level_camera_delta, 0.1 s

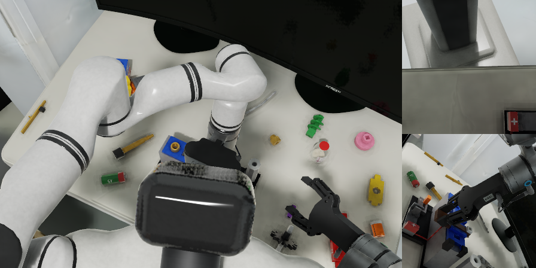R 192 790 237, -54 41 74, 36 -68 64, 62. L 19 872 293, -13 96 -24, -90 -1 44, 30. Camera 981, 0 91 42, 100 0 0

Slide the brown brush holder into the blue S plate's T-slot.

R500500500 L501500502501500500470
